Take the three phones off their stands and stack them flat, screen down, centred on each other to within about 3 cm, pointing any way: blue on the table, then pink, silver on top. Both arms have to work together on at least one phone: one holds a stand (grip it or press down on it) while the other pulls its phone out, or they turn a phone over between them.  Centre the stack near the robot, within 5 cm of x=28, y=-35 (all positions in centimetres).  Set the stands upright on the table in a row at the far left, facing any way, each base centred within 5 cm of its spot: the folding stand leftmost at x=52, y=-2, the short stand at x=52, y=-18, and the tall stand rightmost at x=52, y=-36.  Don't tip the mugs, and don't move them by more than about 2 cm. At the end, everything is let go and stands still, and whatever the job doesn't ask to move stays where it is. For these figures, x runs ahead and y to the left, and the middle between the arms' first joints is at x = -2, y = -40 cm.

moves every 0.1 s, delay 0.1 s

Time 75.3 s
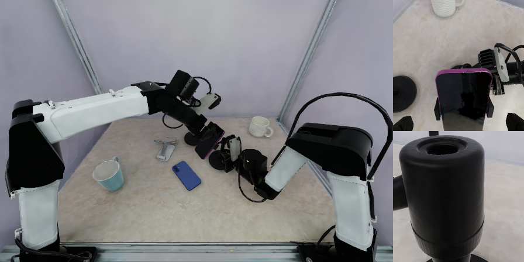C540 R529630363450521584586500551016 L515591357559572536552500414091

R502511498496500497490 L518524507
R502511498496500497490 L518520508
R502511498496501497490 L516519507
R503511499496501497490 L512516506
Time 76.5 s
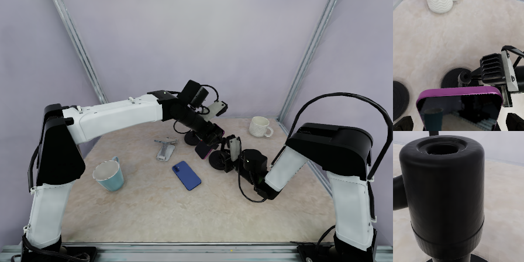C540 R529630363450521584586500551016 L521598359558574535551501414091

R503511498497501497490 L509510504
R502511498496500497490 L508511504
R502511498496500497490 L507512503
R502511498496500497490 L503510501
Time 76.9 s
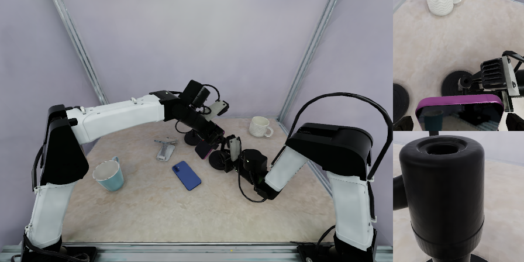C540 R529630363450521584586500551016 L523599360558573536551501414091

R502510498497500497490 L501504501
R502510498497500497490 L500497501
R502510498497500497490 L500495500
R502510498497500497490 L500497500
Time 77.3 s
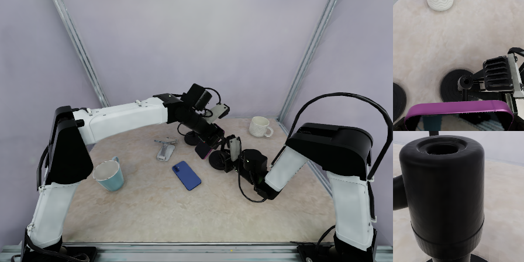C540 R529630363450521584586500551016 L523602360557574535552501415091

R502510498496500497490
R502510498496500497490
R502510498496500497490
R502510498497500497490
R502511498497501497490
R502510498497501497490
R502510498496500497490 L499499499500501500460
R502510498496500497490 L499499499500501500460
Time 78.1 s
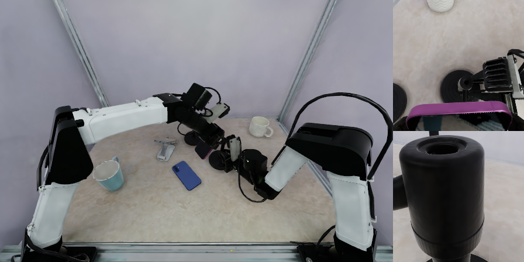C540 R529630363450521584586500551016 L524601360557574535552501415084

R502510498497500497490 L499499499500501500460
R502510498497500497490 L499499500500501500460
R502510498497500497490 L499499500500501500460
R502510498497500497490 L499499500500501500460
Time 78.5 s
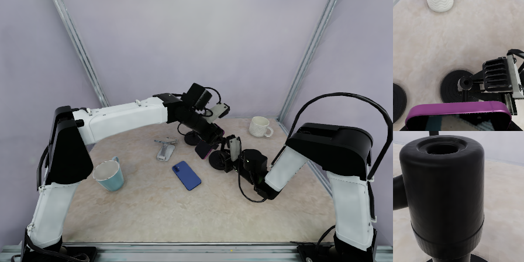C540 R529630363450521584586500551016 L524601360557574535552501415071

R502510498497500497490
R502510498497500497490
R502510498497500497490
R502510498497500497490
R502510498497500497490 L499499499502499501490
R502510498497500497490 L499498498503497502490
R502510498497500497490 L499498499503497502490
R502510498497500497490 L498498500503497502490
R502510498497500497490 L499498499503497501490
R502510498497500497490 L499498499503497501490
R502510498497500497490 L499498499503497501490
R502510498497500497490 L499498499502497501490
R502510498497500497490
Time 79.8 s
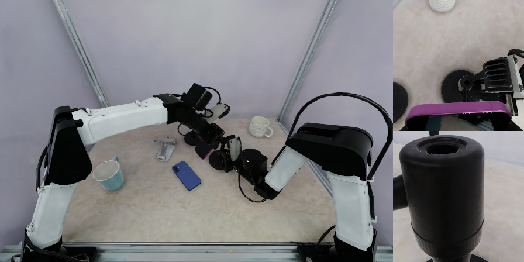C540 R529630363450521584586500551016 L523601360556574537553503415071

R502510498497500497490
R502510498497500497490
R502510498497501497490
R502510498497500497490 L499499499502497501490
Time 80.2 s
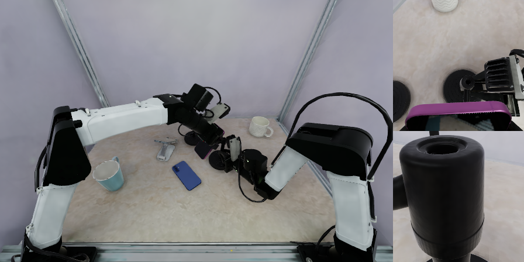C540 R529630363450521584586500551016 L523601360555574539554504416071

R502510498497501497490 L498498499504494503490
R502510498497501497490 L497497499506491504490
R502510498497501497490 L497496499508490505490
R502510498497501497490 L496496498508489505490
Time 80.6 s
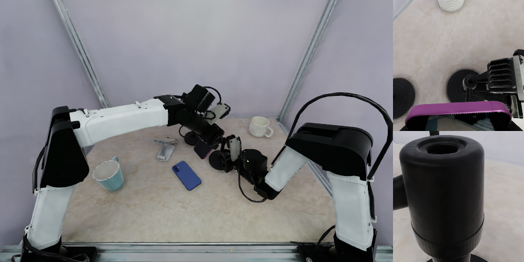C540 R529630363450521584586500551016 L523601360550574545559510420071

R502510498497501497490 L497496498508489505490
R502510498497501497490 L497496499508488504490
R502510498497501497490 L497496499508488503490
R502510498497501497490 L497495498507488503490
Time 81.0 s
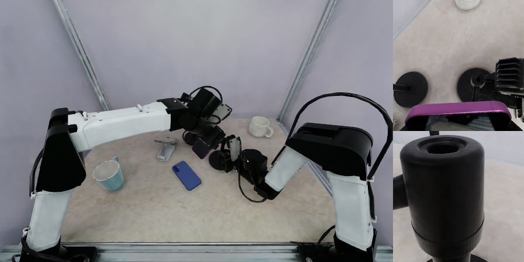C540 R529630363450521584586500551016 L521600360538571559567523429071

R502510498497501497490 L497495498507488503490
R502510498497501497490 L496488497506490503490
R502510498497501497490 L496482496505492502490
R502510498497501497490 L496469496505495498490
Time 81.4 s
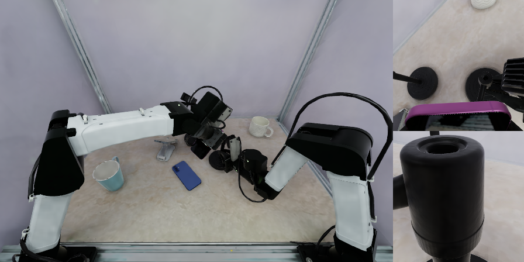C540 R529630363450521584586500552016 L519599359529568567572531438071

R502510499496501498490 L497454497505498494490
R502510499497501497490 L498445500506499490490
R502510499497501497490 L495441498506504486490
R502510499497501497490 L492442497506508482490
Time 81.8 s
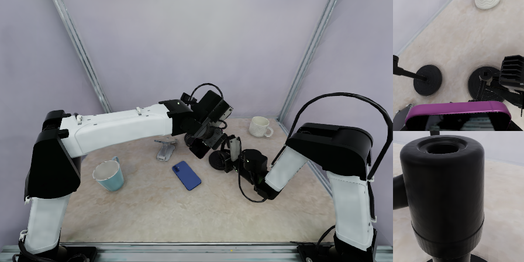C540 R529630363450521584586500552016 L519594357529567569572532439071

R502510499497501497490 L490451494506514479490
R502510499497501497490 L492461494506518478490
R502510499496501497490 L495467497506520476490
R502510499497501497490 L498468498507522475490
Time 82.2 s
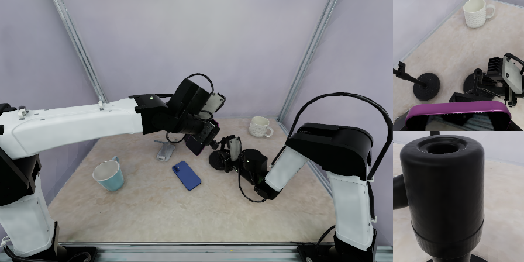C540 R529630363450521584586500552016 L513583351548559565569521431071

R502510499497501497537 L500465496508524474490
R502510499497501498537 L502460493509525473490
R502509499497501498532 L502456490510526473490
R499492503502501502500 L500455489510527473490
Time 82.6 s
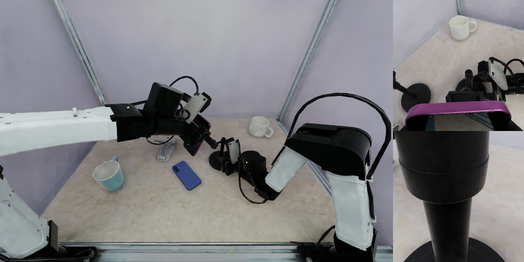C540 R530636361451530582586498552050 L509582349565550557560512421071

R496479506506501506500 L499457487510527473490
R496477506507501506500 L497459486510527474490
R500475499507501506500 L495462483511527474490
R504475491506500506500 L494462481511528474490
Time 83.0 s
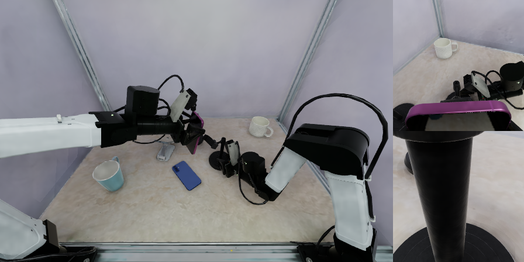C540 R531638361452531582586498551051 L505577346583533544546503411071

R510475479505500505500 L492462480511528474490
R515473471505499504500 L491461480510528474490
R511465471506496506500 L489461479510527475490
R503460471507492507500 L487463478509527475490
